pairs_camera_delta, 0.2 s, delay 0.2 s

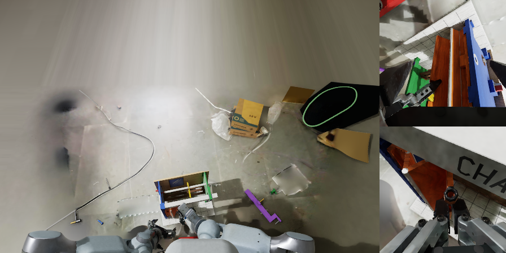R -58 427 1367, -46 -6 88, 71 -62 33, 5. L -115 488 1325, 28 1 96, -91 -30 27, 100. Camera 1564, -2 -50 -87

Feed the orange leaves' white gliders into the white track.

R: grip=+20 | L: rotation rx=+0.0 ry=+0.0 rz=+0.0 grip=+1
